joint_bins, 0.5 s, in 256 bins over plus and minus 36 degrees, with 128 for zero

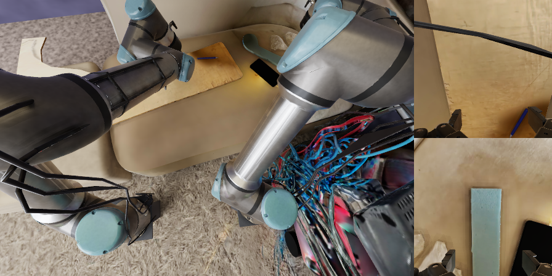R joints 57 -55 75 -110 -90 -86, 672 -528 104, 0 0 -100, -80 60 0, 88. L joints 62 -66 102 -144 -106 41, 613 -15 105, 13 -38 -91, 95 32 0, 88. Camera 77 -11 743, 28 -9 -96, -11 -99 6

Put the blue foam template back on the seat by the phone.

128 128 128 128 128 128 255 128 128 128 128 128 128 255
